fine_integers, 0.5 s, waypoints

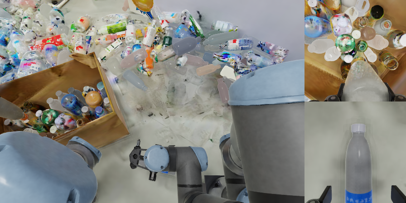R 128 -26 111, 0 0 -100, 98 -19 0, 87. L 299 533 420, 1 0 -100, -90 44 -1, 59. Camera 87 -17 961, 38 1 -93, 1 -100 0
12807,-2598,11139,24255,19945,-7,8699,29884,53346,42047,-16516,26612,-20,5924

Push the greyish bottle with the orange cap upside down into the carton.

12848,-2641,11123,24263,19931,-34,8760,29548,52853,42402,-16819,27098,-422,1978
